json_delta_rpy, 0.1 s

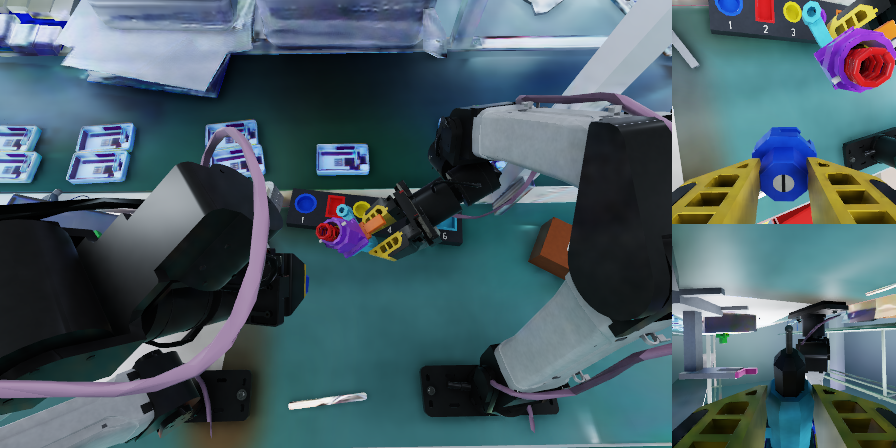R 206 -57 116, -36 82 -44, -92 -40 1, 26. L 126 64 213, 31 -36 -88, -15 -93 33, 27. Camera 22 2 590, 41 -1 -91, -2 -100 0

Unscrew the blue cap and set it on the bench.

{"right": {"position": {"x": 0.2, "y": 0.3, "z": 0.2}, "grip": 0.06}, "left": {"position": {"x": -0.7, "y": -1.2, "z": -10.4}, "rotation": {"roll": 1.6, "pitch": 0.8, "yaw": 0.6}, "grip": 0.00}}
